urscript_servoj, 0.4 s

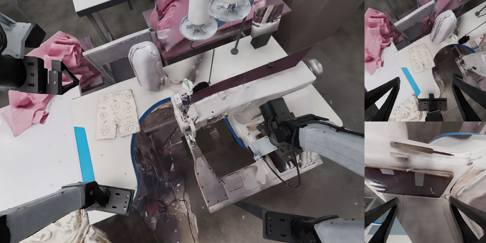R joints 22 100 48 -34 21 -106, 280 -272 88, 19 -31 -93, 80 60 -4, 98. L joints 13 77 97 -84 5 12, 277 368 394, 44 1 -90, 0 -100 -1, 98. Camera 92 13 712, 33 11 -94, 13 -99 -7
servoj([0.3900, 1.7421, 0.8302, -0.5944, 0.3714, -1.8514]) # right
rq_move(0) # right
servoj([0.2277, 1.3517, 1.6941, -1.4575, 0.0953, 0.2078]) # left
rq_move(0) # left

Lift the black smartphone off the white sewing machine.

servoj([0.3937, 1.7522, 0.8366, -0.6188, 0.3814, -1.8577]) # right
